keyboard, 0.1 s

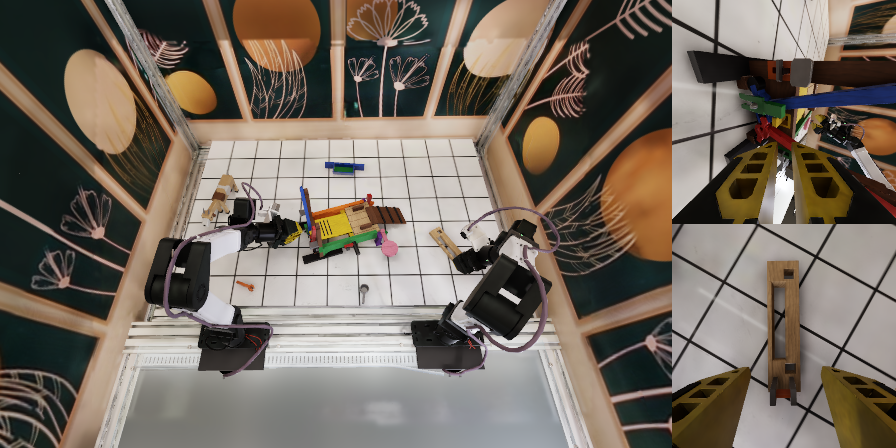R 397 897 408, -22 89 40, 86 -1 50, 68. L -131 858 475, 84 47 27, 44 -88 17, 10. Camera 951, -1 86 51, 100 1 0

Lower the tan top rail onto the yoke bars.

R> x1 L> x1
